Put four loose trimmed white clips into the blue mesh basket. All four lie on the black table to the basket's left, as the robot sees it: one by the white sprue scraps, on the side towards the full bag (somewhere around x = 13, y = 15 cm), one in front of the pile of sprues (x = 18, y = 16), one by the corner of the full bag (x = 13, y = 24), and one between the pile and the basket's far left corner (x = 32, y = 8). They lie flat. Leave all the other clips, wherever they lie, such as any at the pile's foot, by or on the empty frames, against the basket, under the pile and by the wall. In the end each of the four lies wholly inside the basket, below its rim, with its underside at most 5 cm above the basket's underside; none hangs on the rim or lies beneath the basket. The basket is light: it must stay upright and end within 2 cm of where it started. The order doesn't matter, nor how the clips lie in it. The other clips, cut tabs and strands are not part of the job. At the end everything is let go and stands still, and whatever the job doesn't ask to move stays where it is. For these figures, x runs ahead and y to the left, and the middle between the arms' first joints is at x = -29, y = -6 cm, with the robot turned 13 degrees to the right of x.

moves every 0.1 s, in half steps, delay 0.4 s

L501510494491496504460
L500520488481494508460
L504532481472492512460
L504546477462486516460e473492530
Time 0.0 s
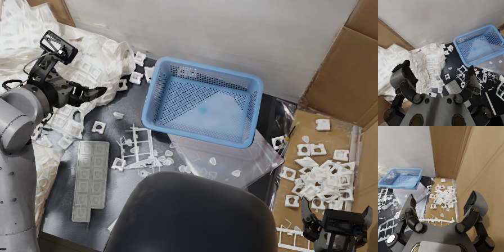C572 R573778304514525596599501485121e544756167 L443777372544560567583501444121e420770258

L507554474461484518460e464490534
L502562471460486524475
L506572468460484524490
L497584466461486528500e373424578
L497596466464488525500
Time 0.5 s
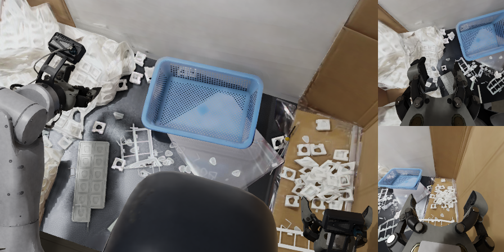C572 R573778304514525596599501485121e544756167 L442787367531579553589496454054e416769263

L493598473472488524500
L502586477480492514500e498486531
L501572484487496509500e496488521
L496552493495498505500
L501540494
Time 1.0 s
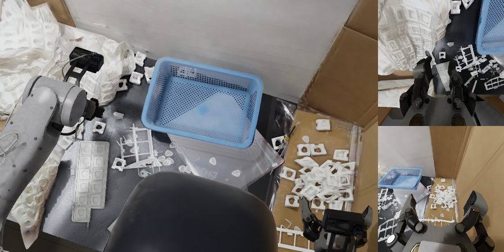C572 R573778304514525596599501485121e544756167 L443808359507596526595501470037e396758277

L501520496
L501510494e493492507
Le494492509
hold
hold
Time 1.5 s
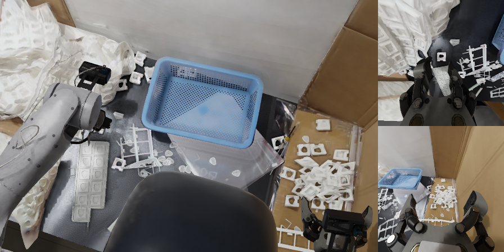C572 R573778304514525596599501485121e544756167 L443822356501598519596504473037e396757280

hold
hold
hold
L500514500
L500526500498500502500
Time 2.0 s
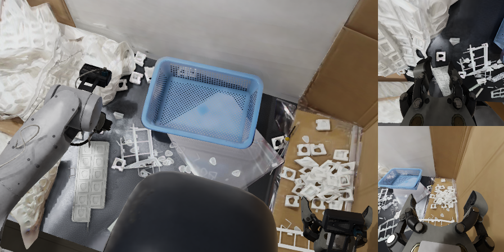C572 R573778304514525596599501485121e544756167 L443823356501598518596504473037e396757280

L500528498
L502522500e492490510
L502514500e486486513
L496510501
L498512500
L500514500
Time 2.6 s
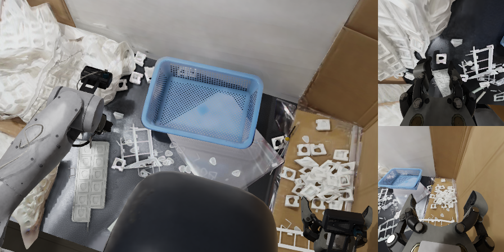C572 R573778304514525596599501485121e544756167 L443827356500598518596505473037e397757281

L502514498
L502514498e494490509
L502510498e490488512
L496502501500500502464
L498500502500500500464
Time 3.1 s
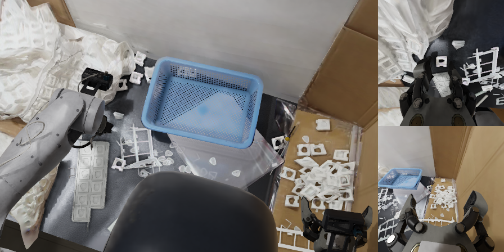C572 R573778304514525596599501485121e544756167 L442830356500598518596505473037e395756282

L500500500500500500476
L500500500500500500476
L500500500500500500476
hold
hold
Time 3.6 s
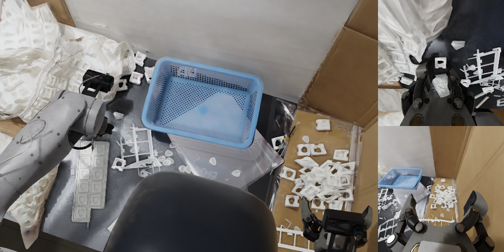C572 R573778304514525596599501485121e544756167 L443832356500598517596505473025e395754284

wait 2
L504480501
L511460502
L528428507504500499490
L542408508506498499490
L572404512507500496490e507474547
L594410514509500494490e522472561
L613430516509500496490
L625450516509500496490
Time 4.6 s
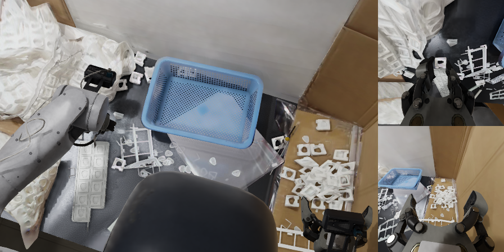C572 R573778304514525596599501485121e544756167 L445824355500598517596505473025e394753285

L637474512509500494490
L636486516511500494490
L637506512509500494490
L635516512509500494490e608506520
L622538509507498496490e605508504
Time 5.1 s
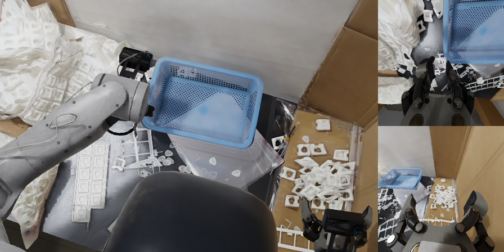C572 R573778304514525596599501485121e544756167 L472804360503597526597504476025e405749299

L610552509506498497490
L582568502
L559574499502500498490
L534570497e554520463
L520568490e544518465
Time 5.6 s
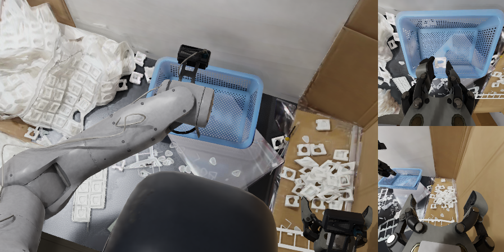C572 R573778304514525596599501485121e544756167 L504809364506593535598502478025e430752303

L511552492
L503538493
L503520495498498498514
L503508493498498498513
L503502495500500500510
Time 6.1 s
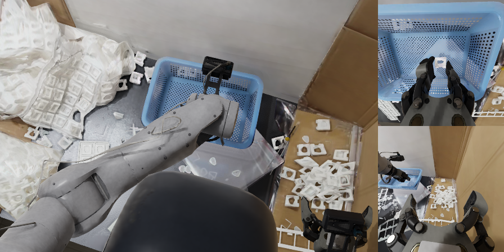C572 R573778304514525596599501485121e544756167 L516825365507592537597501478025e446755297

L501502496
L501502496
L503502495
L501502496
hold
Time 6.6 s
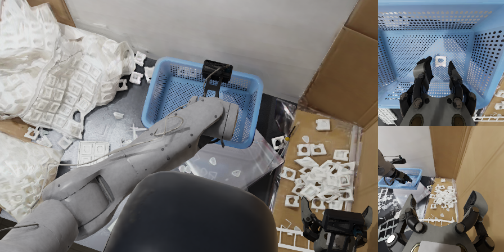C572 R573778304514525596599501485121e544756167 L516828365507593537598501478037e448756296

hold
hold
hold
L494474499
L487448498498502500500
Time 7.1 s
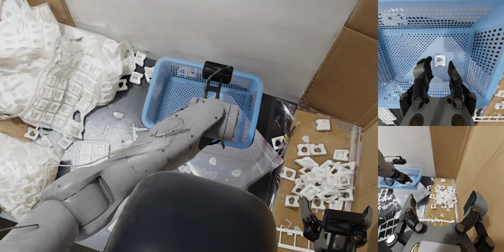C572 R573778304514525596599501485121e544756167 L516828364507593537598501478037e447756296

L459420498496506503500
L432402497497508505500
L404414497497512505500e401494517
L388432489495514507500e394490509
L372460482491512508500
L370472483489514508500
L364486482489514508500
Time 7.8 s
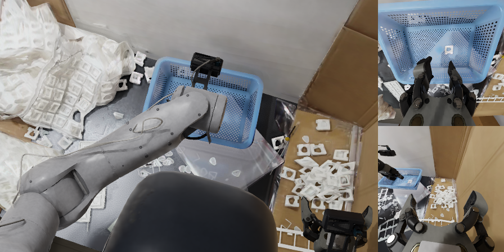C572 R573778304514525596599501485121e544756167 L506812362507594532596502473037e434754300

L364492484492516510500
L366504480489514508500
L366510480489514506500e395442472
L366520482489514506500e400434471
L362528482490514510500
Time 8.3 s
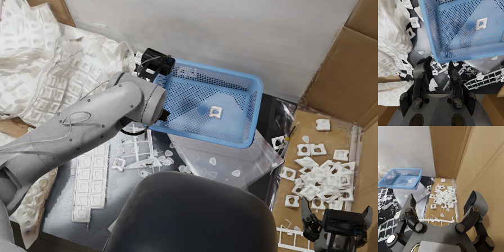C572 R573778304514525596599501485121e544756167 L474804357504597523591506460037e405747301

L378542479489512506500
L389548483491510506500
L411552485493508505500
L433552489494506503500
L457542490
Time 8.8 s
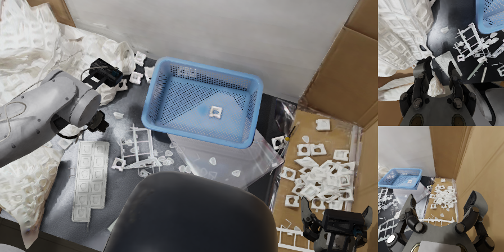C572 R573778304514525596599501485121e544756167 L442809351502599513584505446037e382735293

L468534492496500503500e496492501
L485518497e499492506
L492504502
L499496504
L498498502
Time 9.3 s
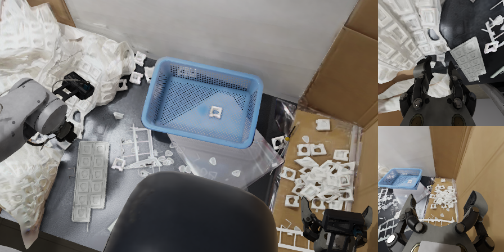C572 R573778304514525596599501485121e544756167 L424821348500600508580505440037e375731288

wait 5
L497514496
L496526493
L495532487
L499528486
L498522488
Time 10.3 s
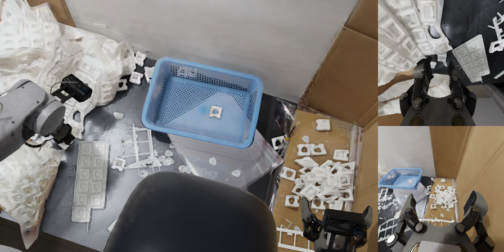C572 R573778304514525596599501485121e544756167 L423822348499600508580505440037e375730288

L500518492
L501516496
L504516497
L501516496
L501516496
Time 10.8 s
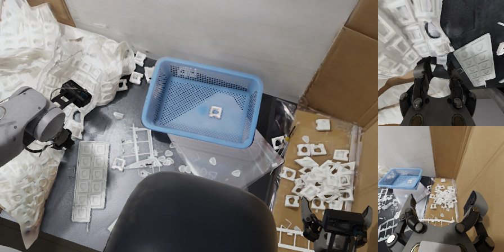C572 R573778304514525596599501485121e544756167 L422828347499600508580505440037e376732287

L501512496498502500464
L503506495498502500464
L502502498500500500477
L502502498500500500479
L502502498500500500479
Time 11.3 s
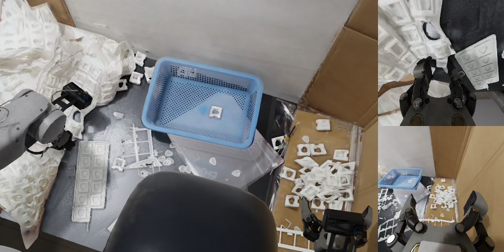C572 R573778304514525596599501485121e544756167 L422831347499600507580505440030e377733287

L502502498500500500479
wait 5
L504484501
L507466503500504500490
L517434513502510500490
L527412525504516499490
L556406534506524499490
L575408538506530501490
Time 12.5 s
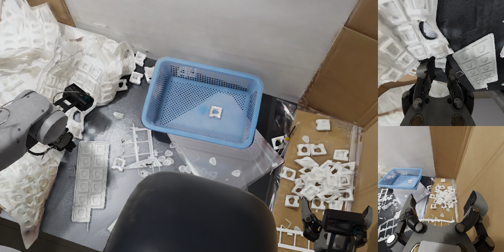C572 R573778304514525596599501485121e544756167 L423830346499600506579505439023e377733288

L598424542508536500490
L610440542508540500490
L618458538508542500490
L618470542509540502490e576506565
L620482538507540503490e585498567
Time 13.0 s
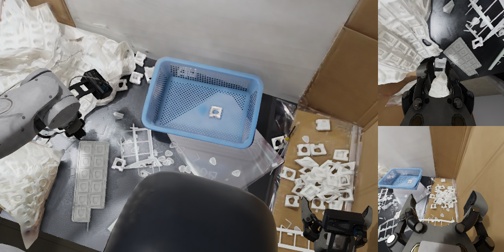C572 R573778304514525596599501485121e544756167 L433813349500600507568506427023e378730292

L618486540509542502490
L618496540509540504490
L620504538507540505490
L619514536507538505490e606484542
L613522537507536505490e607478534
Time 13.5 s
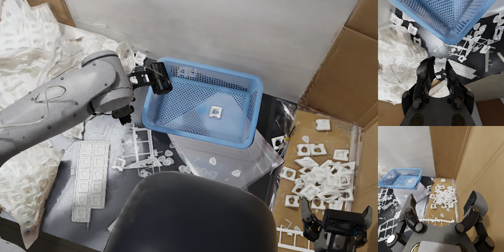C572 R573778304514525596599501485121e544756167 L465804359502599513532512406023e398735307

L594536534507534507490
L583546530507528505490
L560556523505520505490
L544558518505514503490
L525554513503508504490
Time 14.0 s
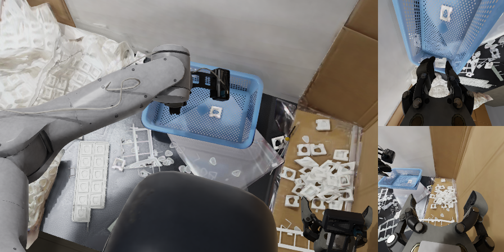C572 R573778304514525596599501485121e544756167 L495809367504598518496518402022e425734316

L512548510501506504490
L504536509
L499526506
L497512505502500500514
L496502503502500500514
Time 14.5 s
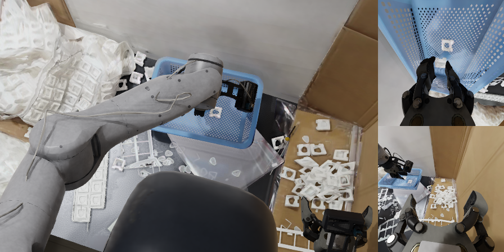C572 R573778304514525596599501485121e544756167 L509822370505598520480520404022e444735315

L497498507500500500511
L495498507
L495496507
L497494507
L495496507
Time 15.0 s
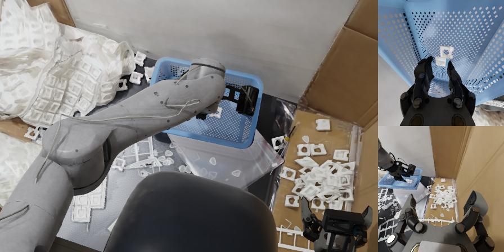C572 R573778304514525596599501485121e544756167 L510828370505598520478521405033e449736313

L497498505
hold
hold
hold
L496478499
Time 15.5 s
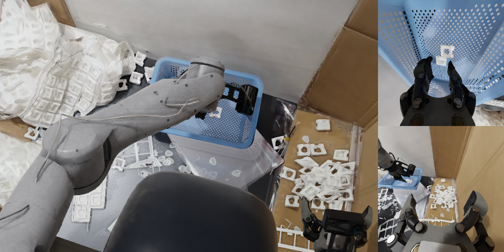C572 R573778304514525596599501485121e544756167 L510828371505598520478521405035e448736314

L493456495
L483424487
L471404475498502498500
L448410461495504497500
L431426448493504497500
L412456436492504500500
L409476430492504500500
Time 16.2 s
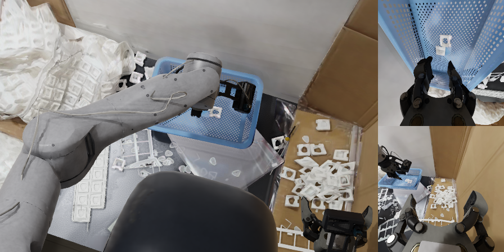C572 R573778304514525596599501485121e544756167 L506817368504598519478520404035e439735316

L402496428492504500500e388470481
L402506428492504500500e393464476
L401524430490506502500
L406536429490504500500
L418554437492502500500
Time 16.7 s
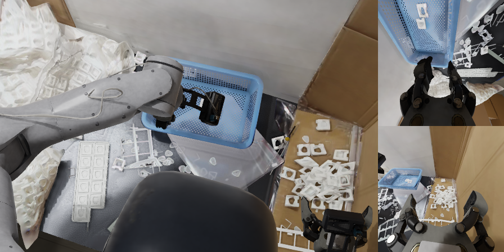C572 R573778304514525596599501485121e544756167 L486804354506599513476514404035e411731315

L432562446492502502500
L451560457492504502500
L463556467
L475544478
L482536483
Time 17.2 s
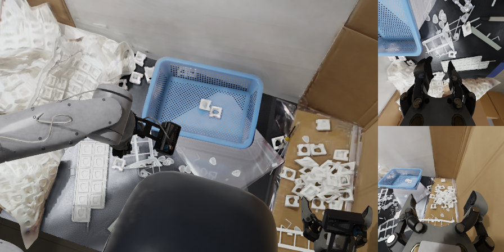C572 R573778304514525596599501485121e544756167 L465810340507600507473509404035e391726308

L492520491
L496508493
L499502496
L499502496
L499502496
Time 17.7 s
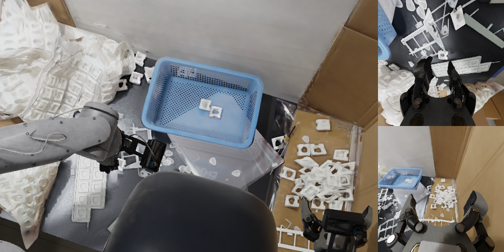C572 R573778304514525596599501485121e544756167 L457822333506600504471506405035e386728303

L499502496
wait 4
L502516498
L502526498
L503528495
L504522497
L504514497
L502512498
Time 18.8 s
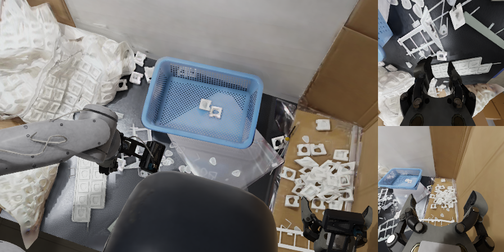C572 R573778304514525596599501485121e544756167 L456824333506600504471506404035e386729303

L502512500
L502514500
L502514500
L502516500
L502510500
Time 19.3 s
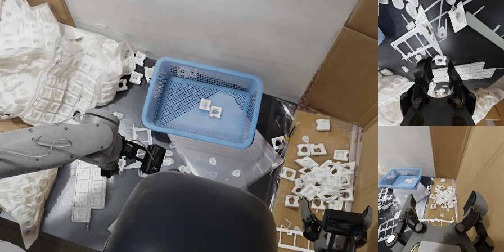C572 R573778304514525596599501485121e544756167 L457829332506600504471505404035e388731303

L502504498498500498466
L502500500498500498466
L500500500500500500476
L500500502500500500476
L500500502500500500476
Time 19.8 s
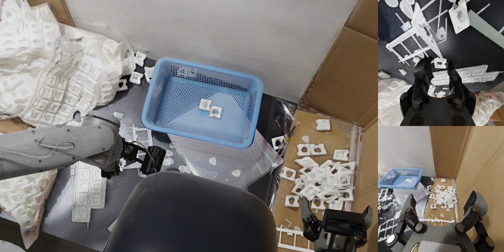C572 R573778304514525596599501485121e544756167 L457832332506600503471505404030e388732303

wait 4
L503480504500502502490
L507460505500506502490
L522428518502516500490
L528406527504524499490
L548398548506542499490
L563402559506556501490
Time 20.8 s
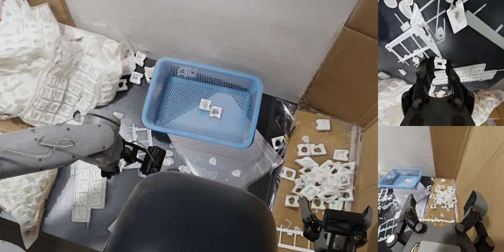C572 R573778304514525596599501485121e544756167 L456831332505600502470504405025e389732303

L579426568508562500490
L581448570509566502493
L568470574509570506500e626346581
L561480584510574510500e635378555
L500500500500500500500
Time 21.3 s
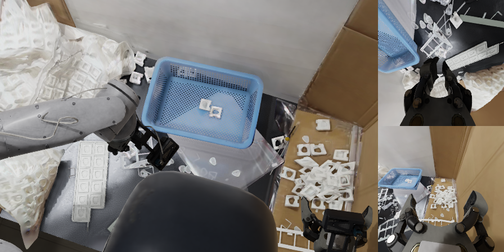C572 R573778304514525596599501485121e544756167 L465810339504600501442504419008e392725309

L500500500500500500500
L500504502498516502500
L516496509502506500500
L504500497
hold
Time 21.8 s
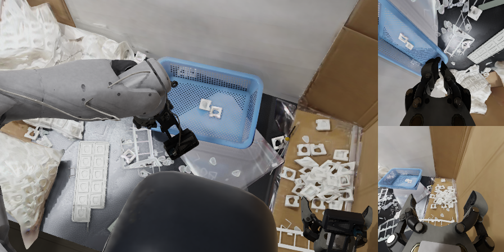C572 R573778304514525596599501485121e544756167 L480804349507600503415507448000e412702324

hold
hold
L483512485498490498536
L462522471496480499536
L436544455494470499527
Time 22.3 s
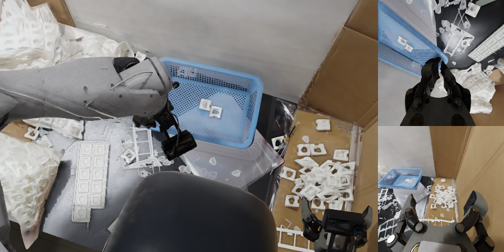C572 R573778304514525596599501485121e544756167 L480804350506600502413507451000e411703323

L424558446494464499508e452502483
L431564448492472502500e467504486
L444558462494484503500
L467546478498490500500
L476540482
L490520492
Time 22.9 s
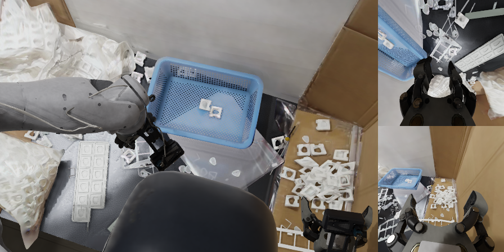C572 R573778304514525596599501485121e544756167 L469814341508600501426506433036e404705321

L493508495
hold
hold
L496514501
L496526503500496500500
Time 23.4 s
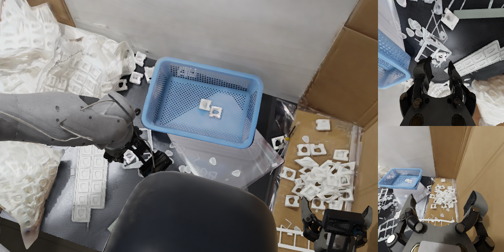C572 R573778304514525596599501485121e544756167 L463822337507600500430505428036e401709319

L496530501
L498524498
L498514498
L500510498
L500512498
L500516498
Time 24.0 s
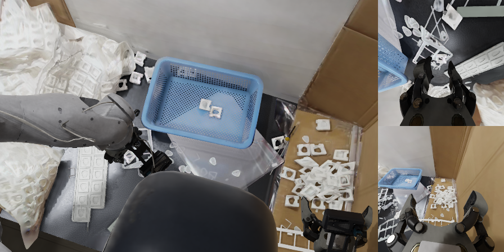C572 R573778304514525596599501485121e544756167 L463827337508600500432505427036e402711319

L500516498
L500516498
L500510498
L500504498498498500464e509494504
L500500500498498500464e507494505
